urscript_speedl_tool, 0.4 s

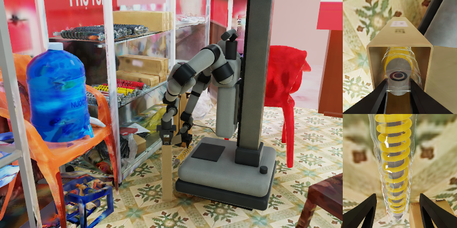R 85 982 2050, 2 97 24, -90 -8 42, 53. L -25 741 1583, 0 100 1, 100 0 1, 26. Camera 1071, 0 34 94, 100 0 0

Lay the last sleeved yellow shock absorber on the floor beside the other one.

speedl(in_tool([0.017, 0.007, -0.133, 0.02, 0.32, 0.00]), a=5) # right
rq_move(104) # right
speedl(in_tool([-0.020, 0.004, -0.057, 0.00, -0.01, 0.00]), a=5) # left
rq_move(255) # left
